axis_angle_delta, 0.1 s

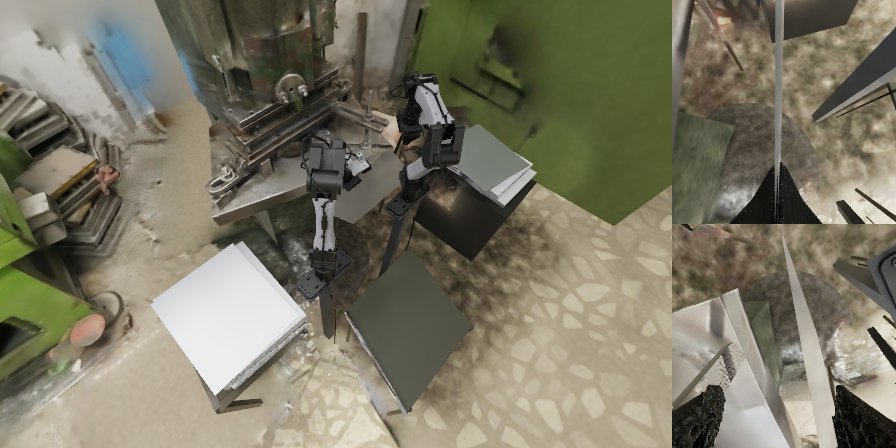R 137 -328 503, 12 -6 -99, -81 57 -14, 63. L 190 -128 352, -12 -56 -82, -97 26 -4, 1. Camera -339 515 1358, 38 -38 -85, -71 -71 0

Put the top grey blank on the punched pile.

right position: -0.7 0.4 0.3; rotation: 0.42 0.91 -0.08 1.4; gripper: 6.4
left position: 0.0 0.0 0.0; gripper: 0.0
